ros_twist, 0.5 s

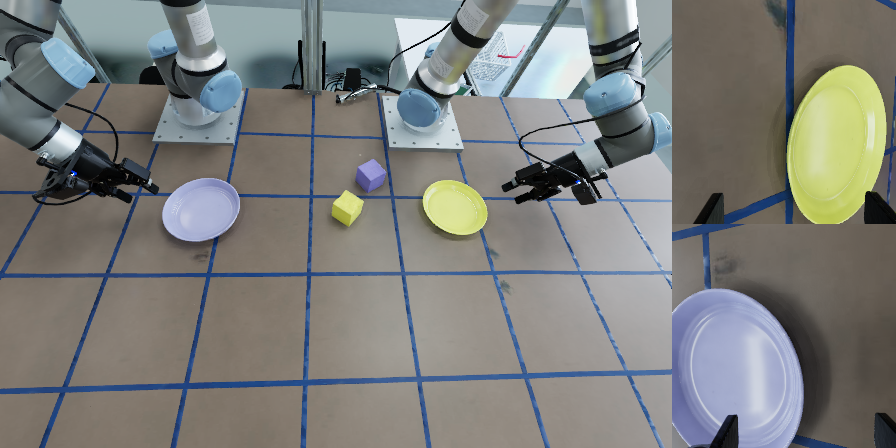R 379 -404 85, -1 43 -90, 1 -90 -43, 87. L 345 544 75, 0 -62 -78, 0 -78 62, 87. Camera 814 22 708, -50 6 -86, 2 100 6

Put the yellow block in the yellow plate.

right_twist: {linear: {x: 0.000, y: 0.000, z: 0.001}, angular: {x: 0.00, y: 0.00, z: 0.00}}
right_gripper: {position: 0.088}
left_twist: {linear: {x: 0.039, y: -0.069, z: -0.005}, angular: {x: 0.13, y: 0.08, z: -0.16}}
left_gripper: {position: 0.087}
